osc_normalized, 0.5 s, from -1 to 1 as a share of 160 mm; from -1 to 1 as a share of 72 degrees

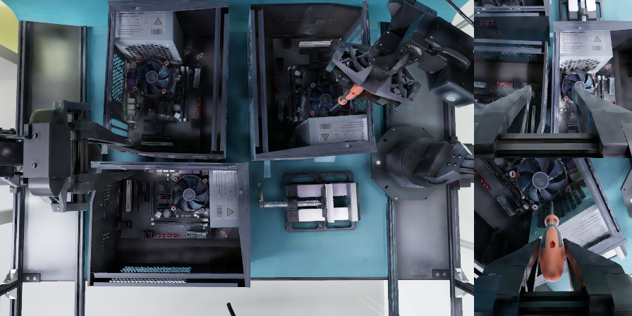R 138 -229 255, -8 0 -100, -51 -86 4, 21. L 2 186 353, 0 -71 -71, -100 -1 1, 41. Camera -19 14 830, 5 -2 -100, -1 -100 2

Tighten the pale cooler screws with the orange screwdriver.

[0.003, 0.149, 0.009, 0.008, -0.013, 0.115, 1.00, 0.000, 0.000, 0.000, 0.000, 0.000, 0.000, -0.20]
